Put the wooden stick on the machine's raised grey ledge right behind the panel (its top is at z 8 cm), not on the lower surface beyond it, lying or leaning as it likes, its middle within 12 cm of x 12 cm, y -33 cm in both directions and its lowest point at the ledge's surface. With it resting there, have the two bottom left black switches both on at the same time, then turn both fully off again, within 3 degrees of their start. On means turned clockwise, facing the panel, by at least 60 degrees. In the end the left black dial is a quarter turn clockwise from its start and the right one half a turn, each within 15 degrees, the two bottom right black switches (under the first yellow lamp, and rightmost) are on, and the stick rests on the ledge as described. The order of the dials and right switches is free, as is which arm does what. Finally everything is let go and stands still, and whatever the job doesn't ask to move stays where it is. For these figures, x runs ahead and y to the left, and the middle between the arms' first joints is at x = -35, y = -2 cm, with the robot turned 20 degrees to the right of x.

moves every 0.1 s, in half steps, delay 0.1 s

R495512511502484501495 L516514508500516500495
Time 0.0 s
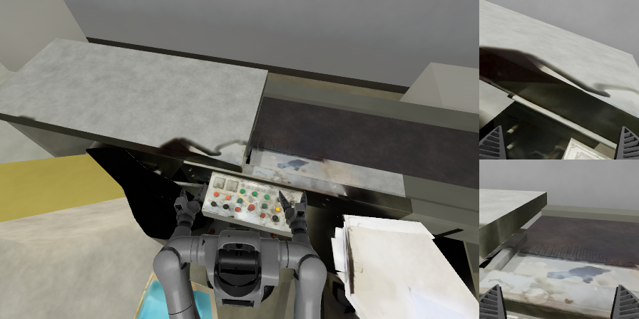C559 R568782372505536593600499495119e541743210 L438782379503535594595470509119e442743216

R490522522503468499495 L532528514501530498495
R492514523503462499494 L543524519497536498494e403548536
R493502517502460501494 L543516519493536500494e387550547
R494500508496460502494 L552514513488536507494
R493498503493462503494 L555516508484534509494
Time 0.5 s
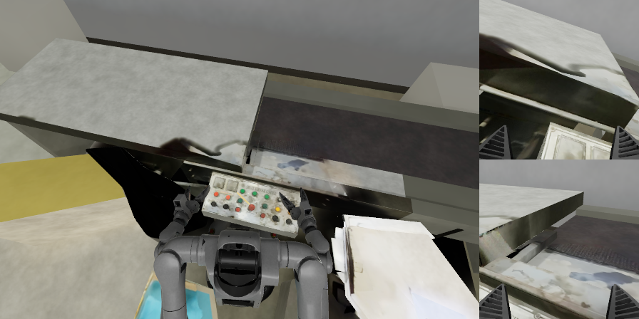C559 R566785374478536591597500524109e555753216 L445788381526540588594470486108e427751223

R491500499489464502494 L560514507485534512494
R492506494484464502494 L562512505486532514494
R493508496482464502494 L563512504487530520494
R495508497479466503494 L560514504488530521494e422534619
R493510503477468502494 L561514502491530520494e391494619
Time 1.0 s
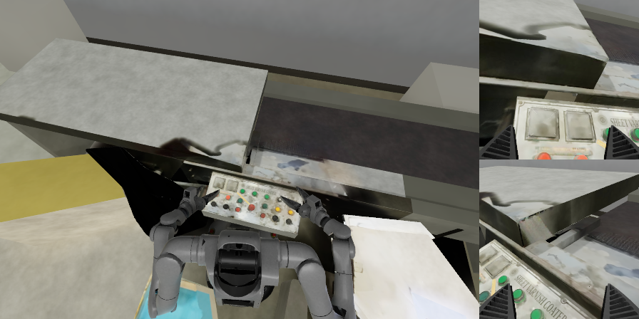C559 R564787372449545573584508553097e582760231 L460794379543556571590476464096e408762245

R492510509476470500494 L552522501490530525494
R489510517471472500494 L550528500492530526494
R483510522469474499494 L548528504494532527494e411446650
R477512530472474495494 L547526505493530524494e432442654
R473512537473474494494 L541522511495528525494
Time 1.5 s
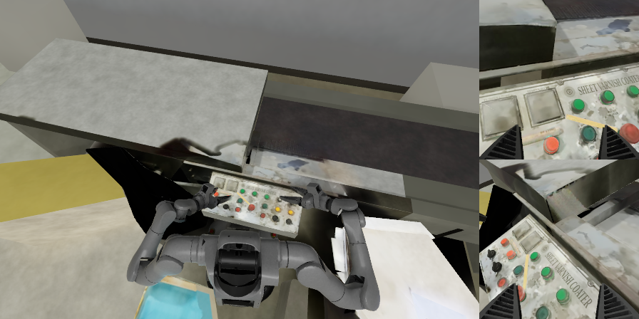C559 R558793374432561541566527570084e609753260 L479803375549573549579488440082e385754282

R468514544475474488494 L544520510493528522494
R469514549477474484494e554416652 L543520512491526520494e486420664
R478508550482476481494 L541518518491524520494e504418666
R486498556487476477494 L538512533491522520494
R495482550497486483494e493484604 L525492541499512512494
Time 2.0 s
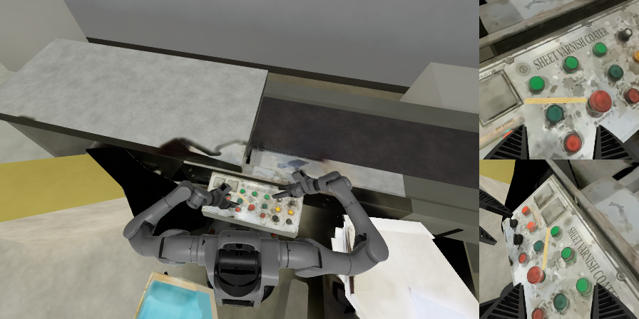C559 R548802377432572511554540575073e620741289 L491813369545586526564489424071e383742317

R495480540496482481494e485486605 L533486541504514512494e539460596
R489486527492476476494 L548510508495524518494e564454620
R493480522499476473494 L549494531502524523494
R492472516505478472494 L546488531506524523494
R498484496508478470494e498456549 L541488525508526524494
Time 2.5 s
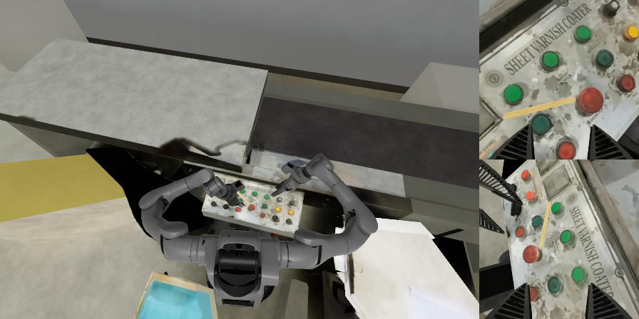C559 R547805378451587491546534582060e616737313 L501818369531594512548495412058e401730347

R503486495513478470494e503452538 L534486528512524525494
R516486498518482469494 L526480532517522526494
R520490499521484468494 L520482528517520526494e606378562
R524496490522484471494 L513482528518518527494
R528492495526484472494 L508482524520518528494
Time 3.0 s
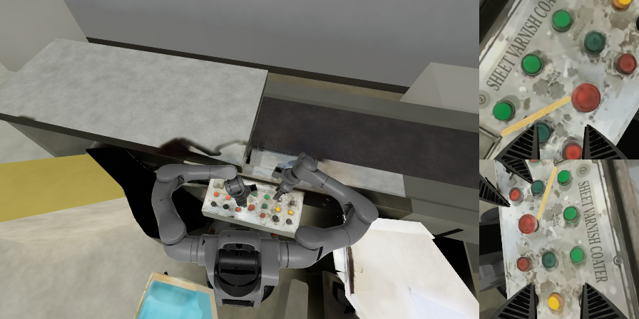C559 R549806374475597495537515592049e617728319 L504820369511598514530510405047e422710365

R534480499529486471494e522380503 L510490521515526517494
R543464512535486470494e516380501 L517496521509536508494
R549454514539484471494e513386492 L508510510503538509494e528488502
R550450512539484471495e509396487 L505520496499538509494e526494501
R536478522527476482500 L504508505502536508494
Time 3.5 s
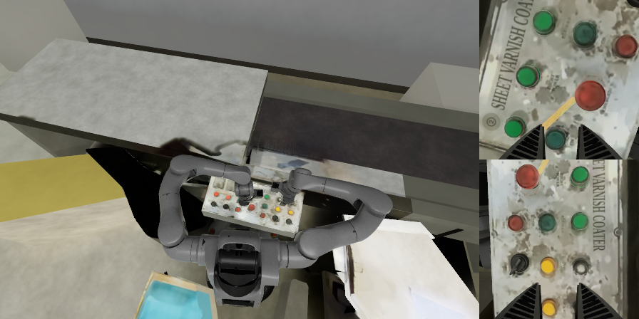C559 R560807366499599511526489596038e621707317 L506821372503598520501520402034e438699368

R524510528514472490500 L502504504503530507494
R514534507502474497500 L503506499501524506495
R502516501500486500500e505474482 L501500503501514503500e517464497
R502508508503488499500e500466493 L501498506501512503500e517460497
R509510516504484498500 L508494513503516502500
